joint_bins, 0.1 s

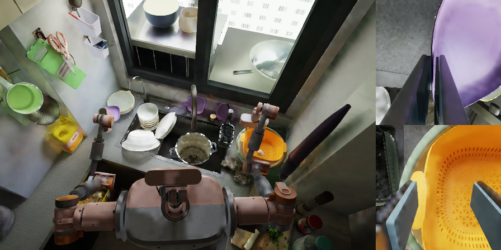R joints 144 -86 -77 -89 -18 130 -8, 525 -446 397, 18 -14 -97, -30 -95 8, 42. L joints -119 -87 100 -91 1 88 -105, 672 440 311, 53 6 -85, 84 9 53, 3. Camera -173 -20 1507, 56 -4 -83, -4 -100 2

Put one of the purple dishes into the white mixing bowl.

131 127 120 134 134 120 114 137 115 126 130 150 126 118 129 0
